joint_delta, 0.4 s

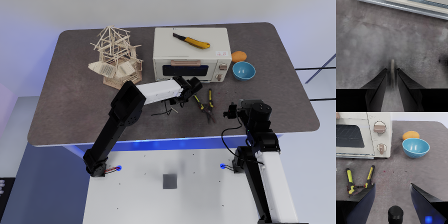R joints 0 17 19 -27 -1 0, 230 -304 148, 88 0 -48, 0 -100 0, 55. L joints -54 134 103 -48 -24 -62, 345 -46 13, 44 11 -89, 19 -98 -2, 17. Camera -176 5 847, 47 -1 -88, -3 -100 -1

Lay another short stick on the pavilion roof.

R500500500500500500501 L501499498505505501483
